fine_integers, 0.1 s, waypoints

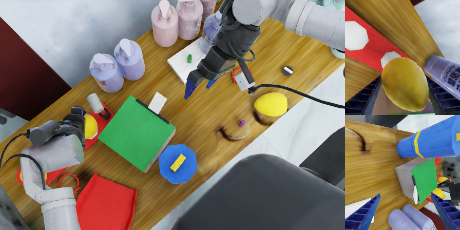R 315 -229 204, -15 62 -77, 8 78 62, 100. L 485 70 98, 32 -24 -92, 62 -67 40, 79. Camera 173 -1 1135, 15 -14 -98, -68 -73 0
31507,-22910,20390,-353,-28057,-9791,9959,48495,6977,9774,25740,10316,3070,7942

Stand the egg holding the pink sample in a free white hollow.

28863,-27649,18656,1837,-29250,-8706,9984,48728,7280,6630,25773,10298,3059,6422
